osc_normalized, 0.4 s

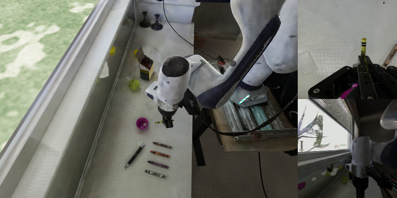R 431 179 83, 0 1 -100, -8 100 1, 6. Camera 517 452 721, -3 -52 -85, -100 6 0

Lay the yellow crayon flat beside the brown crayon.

[-0.008, 0.152, -0.132, -0.004, 0.002, -0.221, 1.00]
